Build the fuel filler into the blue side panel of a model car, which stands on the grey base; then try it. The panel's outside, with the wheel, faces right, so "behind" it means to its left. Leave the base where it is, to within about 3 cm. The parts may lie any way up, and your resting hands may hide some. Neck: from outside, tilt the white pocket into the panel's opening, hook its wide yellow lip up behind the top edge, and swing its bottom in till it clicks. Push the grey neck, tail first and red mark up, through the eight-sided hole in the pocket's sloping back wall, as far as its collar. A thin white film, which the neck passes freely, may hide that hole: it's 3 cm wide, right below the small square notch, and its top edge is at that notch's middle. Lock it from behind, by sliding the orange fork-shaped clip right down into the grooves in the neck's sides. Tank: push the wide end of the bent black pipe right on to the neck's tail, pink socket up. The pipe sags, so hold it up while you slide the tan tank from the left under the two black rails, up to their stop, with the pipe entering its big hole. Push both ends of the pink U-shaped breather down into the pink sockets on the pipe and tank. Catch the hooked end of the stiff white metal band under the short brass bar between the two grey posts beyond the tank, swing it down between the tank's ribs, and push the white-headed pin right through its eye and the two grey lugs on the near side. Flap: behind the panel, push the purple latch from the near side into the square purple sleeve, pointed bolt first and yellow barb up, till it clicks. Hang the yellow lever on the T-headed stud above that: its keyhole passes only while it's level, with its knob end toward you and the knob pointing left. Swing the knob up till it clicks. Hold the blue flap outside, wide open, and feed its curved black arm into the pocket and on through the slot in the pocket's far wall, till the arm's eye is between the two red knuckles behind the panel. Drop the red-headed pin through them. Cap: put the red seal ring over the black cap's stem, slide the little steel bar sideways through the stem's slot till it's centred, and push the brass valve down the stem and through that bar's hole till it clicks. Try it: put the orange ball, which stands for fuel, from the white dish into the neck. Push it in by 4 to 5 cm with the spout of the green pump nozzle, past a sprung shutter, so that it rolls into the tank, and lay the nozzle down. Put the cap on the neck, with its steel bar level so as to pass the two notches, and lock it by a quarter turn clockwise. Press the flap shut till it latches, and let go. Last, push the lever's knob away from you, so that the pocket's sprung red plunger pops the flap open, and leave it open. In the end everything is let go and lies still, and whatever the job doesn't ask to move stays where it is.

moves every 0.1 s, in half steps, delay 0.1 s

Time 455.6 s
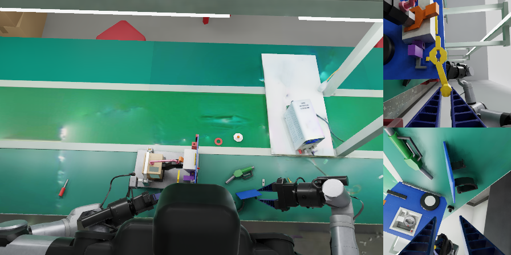C566 R572777299428568515513535407035e610714230 L489753298590504543505400499015e380705250

R512506492510494496500 L523508495499500496490
R512508492510496496500 L523506495
R509506495509498498500 L517506495500500497490
R507504496506498497500 L514506495
R506502497506498497500 L513504496
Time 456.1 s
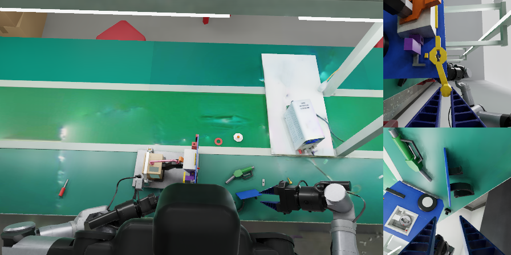C566 R574778298429568518518542411035e609714228 L495754297590501543502400499015e382711249

R506502497 L511504498499500499490
R506504497504498499500 L509502498
R506504497 L509504498
R504504496504500499500 L509504498500498497490
R504502496 L507504499
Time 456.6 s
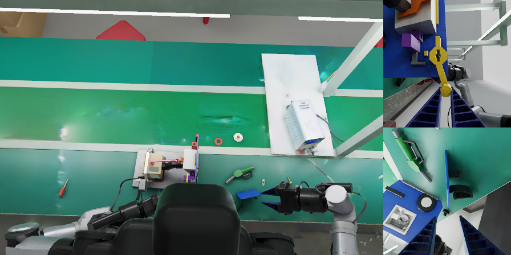C566 R575779297430568520519545413035e609714227 L497755296590500543500400500015e384713249

hold
hold
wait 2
L504500499
L507500499
L507500499
